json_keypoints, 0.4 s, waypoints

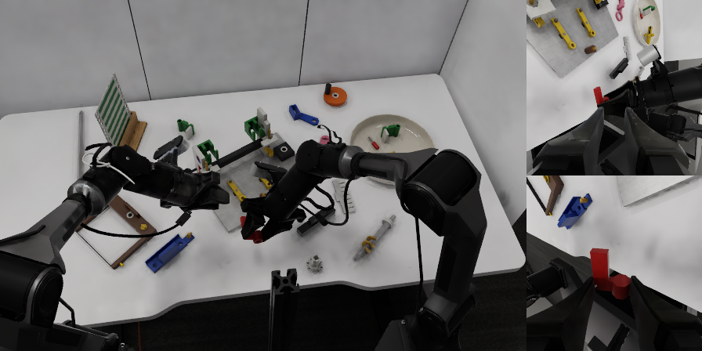R 211 4 111, -20 55 -81, 8 -82 -57, 39. L 235 71 209, 10 -71 -70, -13 -71 69, 22. Camera -291 43 1039, 57 -6 -82, -10 -99 0
{"right": {"points": [234.4, -62.1, 208.4, 208.5, 27.9, 127.8, 213.5, -20.3, 94.0]}, "left": {"points": [222.8, 155.3, 293.2, 232.1, 55.9, 223.4, 237.5, 85.4, 194.5]}}

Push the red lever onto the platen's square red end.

{"right": {"points": [230.6, -69.7, 228.9, 209.5, 14.9, 145.9, 217.1, 1.8, 132.9]}, "left": {"points": [223.4, 154.6, 293.8, 232.9, 55.1, 224.3, 238.2, 84.1, 195.6]}}
